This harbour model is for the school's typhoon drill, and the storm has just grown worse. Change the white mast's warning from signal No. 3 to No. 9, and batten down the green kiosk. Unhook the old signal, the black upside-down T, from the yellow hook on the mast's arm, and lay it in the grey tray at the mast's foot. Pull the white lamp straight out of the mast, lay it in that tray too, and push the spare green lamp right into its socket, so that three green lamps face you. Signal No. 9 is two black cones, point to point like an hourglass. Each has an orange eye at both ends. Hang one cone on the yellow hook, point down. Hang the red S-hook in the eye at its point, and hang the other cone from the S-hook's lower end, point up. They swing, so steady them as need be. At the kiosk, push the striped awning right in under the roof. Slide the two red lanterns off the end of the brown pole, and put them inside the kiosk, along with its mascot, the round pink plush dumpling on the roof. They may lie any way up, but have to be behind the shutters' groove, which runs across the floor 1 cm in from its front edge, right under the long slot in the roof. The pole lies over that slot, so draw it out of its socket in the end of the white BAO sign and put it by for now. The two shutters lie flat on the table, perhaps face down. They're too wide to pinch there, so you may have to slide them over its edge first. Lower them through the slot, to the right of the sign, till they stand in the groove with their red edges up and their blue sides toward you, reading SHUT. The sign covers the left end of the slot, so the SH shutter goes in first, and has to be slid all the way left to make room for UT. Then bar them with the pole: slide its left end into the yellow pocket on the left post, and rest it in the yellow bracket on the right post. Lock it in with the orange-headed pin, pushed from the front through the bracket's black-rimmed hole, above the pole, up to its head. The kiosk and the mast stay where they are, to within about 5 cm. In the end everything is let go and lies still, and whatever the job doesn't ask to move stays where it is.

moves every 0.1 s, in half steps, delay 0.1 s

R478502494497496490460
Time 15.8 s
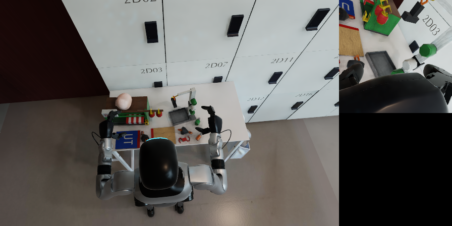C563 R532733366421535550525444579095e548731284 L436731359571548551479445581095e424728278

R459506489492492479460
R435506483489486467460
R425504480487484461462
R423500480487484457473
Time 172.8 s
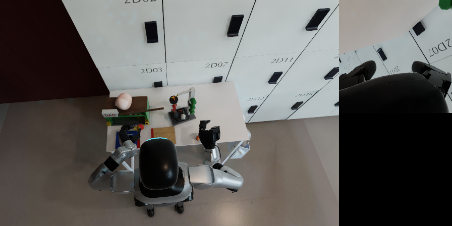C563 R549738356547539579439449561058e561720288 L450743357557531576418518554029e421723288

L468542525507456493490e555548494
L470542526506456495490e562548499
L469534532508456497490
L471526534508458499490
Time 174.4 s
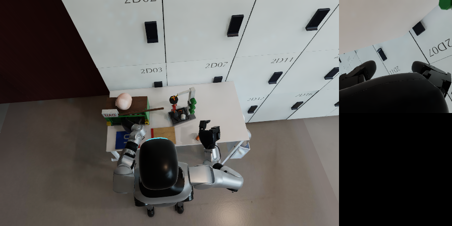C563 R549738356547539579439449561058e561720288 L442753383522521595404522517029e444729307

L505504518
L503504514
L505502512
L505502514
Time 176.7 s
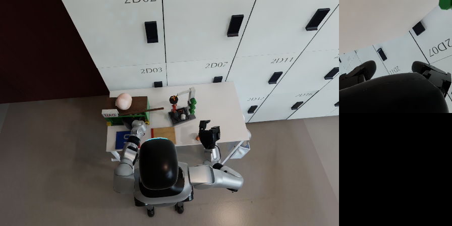C563 R549738356547539579439449561058e561720288 L443754389523521595404521518037e447726312

L502498472
L502498470
L503498468
L503498464
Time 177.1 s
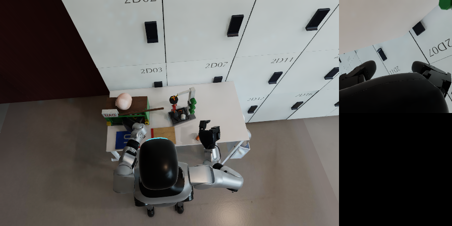C563 R549738356547539579439449561058e561720288 L444753383523521595404521519037e445729307

L504496448
L506494432
L504484424498508504540
L502474424495518508540
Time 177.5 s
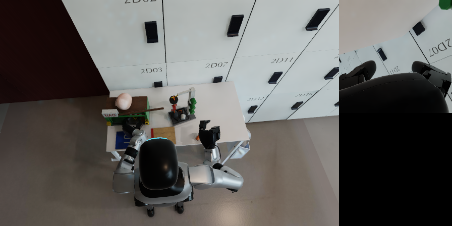C563 R549738356547539579439449561058e561720288 L445753373523522595404520519046e441733298

L500480448495516508540e482510446
L498472452491522509536e478502452
L480460448489526515527
L466442447486534521518
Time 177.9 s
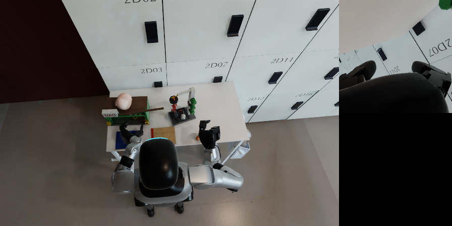C563 R549738356547539579439449561058e561720288 L443747363535528589406512532082e434732289

L472438456485536517512
L467430467483536517508
L462426475481536516506e442450501
L457422490481536516505e446440520
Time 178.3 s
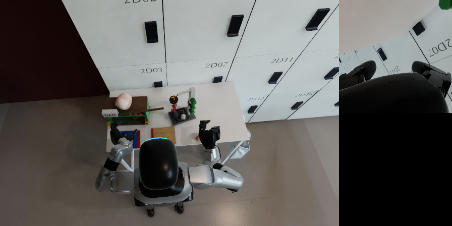C563 R549738356547539579439449561058e561720288 L438735357550542576415505553089e421724287

L452422502481534516505
L448428524479532516505
L451436540477530514505
L453454554479526514500
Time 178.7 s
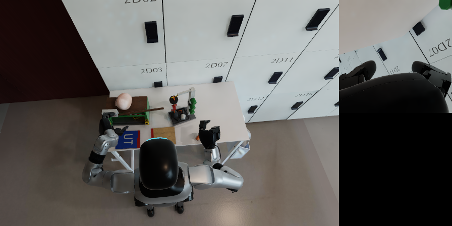C563 R549738356547539579439449561058e561720288 L433719362562554557431502573090e413710294

L455472561481522516500
L460486553485516513500
L461492559485518515500
L465496565485522517500
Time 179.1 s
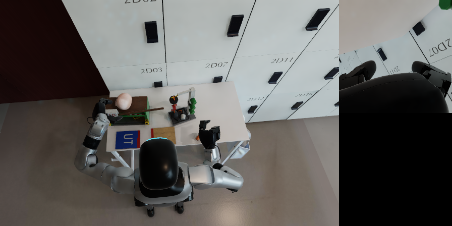C563 R549738356547539579439449561058e561720288 L430714373565564540445504583090e412696303

L465496555491514517500
L472514546491514517500
L482514543491516517500
L487506541495516516500
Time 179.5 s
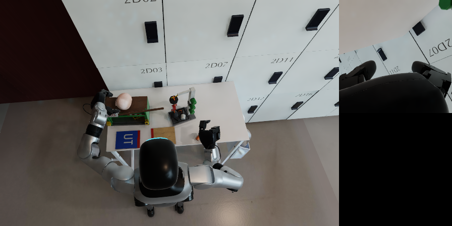C563 R549738356547539579439449561058e561720288 L428715382563573526457504590090e416692311

L486510529497510512500
L490514519499508510500
L497510518501506508500
L497504516502504506500
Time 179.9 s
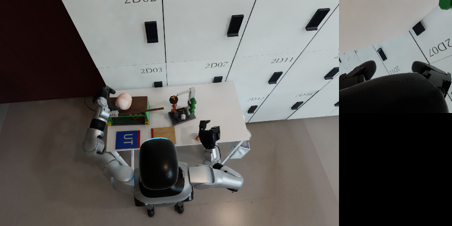C563 R549738356547539579439449561058e561720288 L429719386559579518465504593090e420691316

L495500514502502504500
L495500514502502502500
L497500514504504502500
L497500514504504504500
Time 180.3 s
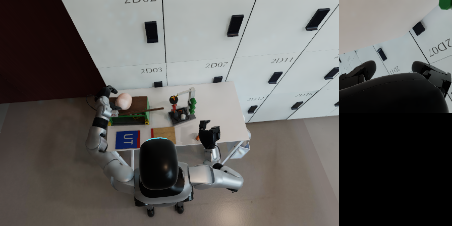C563 R549738356547539579439449561058e561720288 L430722388557581515469504595090e422692318

L493494509
L491490507
L492488505
L492488505504496498500
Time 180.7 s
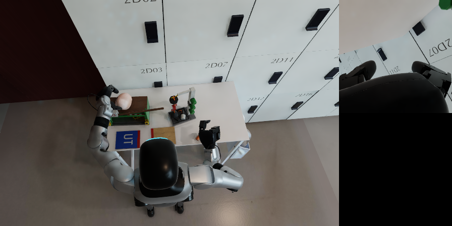C563 R549738356547539579439449561058e561720288 L430723388555582514471504596090e423692319

L492488503504496496500
L492488505504496496500
L494488503
L494492503
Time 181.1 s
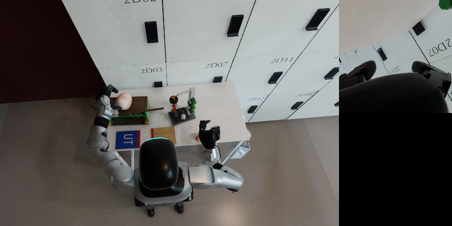C563 R549738356547539579439449561058e561720288 L430722389556582515470503595090e423692319

L498494502
hold
hold
hold
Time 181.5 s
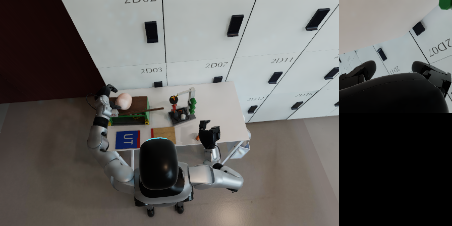C563 R549738356547539579439449561058e561720288 L429721389556581516469503595090e423692319

hold
L508510501502498500500
L516520501
L520524502502498500500
L516520499
L512518501
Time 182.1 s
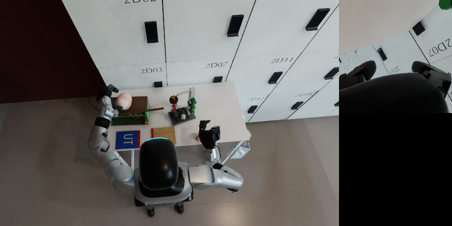C563 R549738356547539579439449561058e561720288 L431723390555581519468500595090e423694319

L512520501
L512524501
L510522501
L512522501
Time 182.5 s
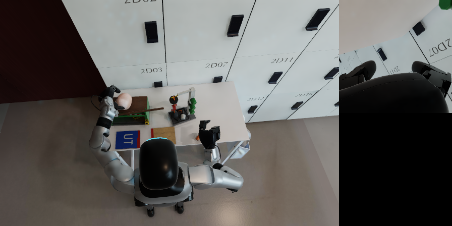C563 R549738356547539579439449561058e561720288 L433725390555581519468500595090e424695319

L510518501
L506514498498500498460
L504512498498500498460
L504510498498500498460
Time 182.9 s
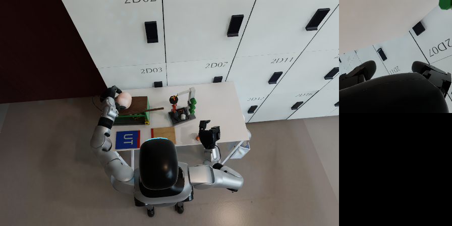C563 R549738356547539579439449561058e561720288 L434727391555581519468500595082e425696320

L502510498498500500460
L502510496498500500460
L504510496498500500460
L504508496
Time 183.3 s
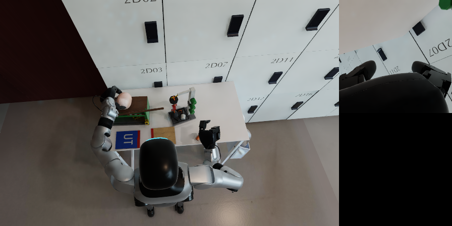C563 R549738356547539579439449561058e561720288 L434727391555581519468500595082e425696320

L502506496
L502506498
L502504498
L500504498
L500504498
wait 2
L502484498
L502464496502498498490
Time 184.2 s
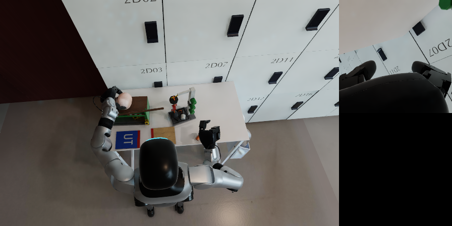C563 R549738356547539579439449561058e561720288 L434727390555581519467500595082e424695319

L507438483511492493490
L512412473521484490490
L516410455531478485490
L519426439532474481490
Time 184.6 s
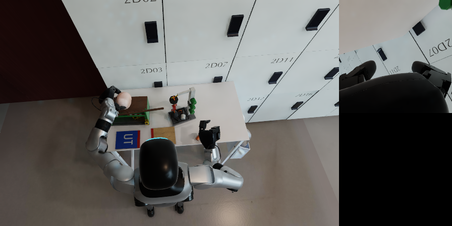C563 R549738356547539579439449561058e561720288 L435718385558577528460497591082e420696314

L514446429534470479490
L508454426538468481490
L498472428538466481490
L494480429538468481490
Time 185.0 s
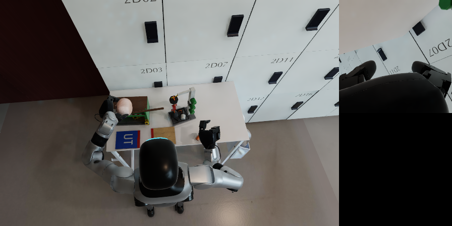C563 R549738356547539579439449561058e561720288 L438717370560563549442492581082e416705305

L490476455529476488490
L483488460527474490490e502538450
L482514456525470488490e504542432
L491520461519478488490
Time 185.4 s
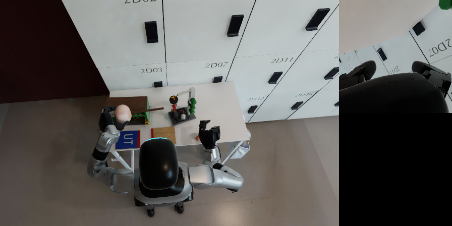C563 R549738356547539579439449561058e561720288 L436721360556552565429490569081e417717294

L490516471523476488490
L486530471523472488490
L484534473519472492490
L486534481521472494490
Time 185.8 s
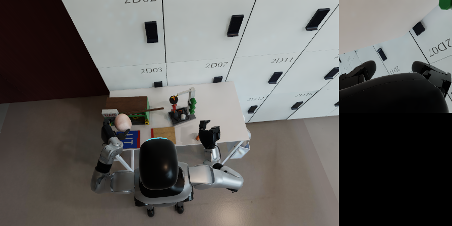C563 R549738356547539579439449561058e561720288 L434728354549541577418492557081e421725282

L485546483519470490490
L487542485515474491490
L489544493513472491490
L488554497513466489490
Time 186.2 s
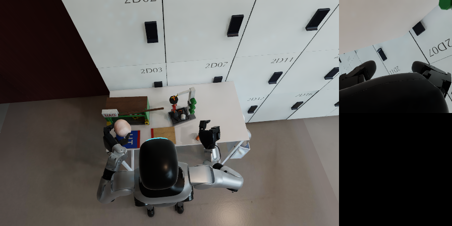C563 R549738356547539579439449561058e561720288 L432736352538531587409495542081e428730275

L490566503509458487490
L493562513507458487490
L498552526505460488490
L499542536503460490490
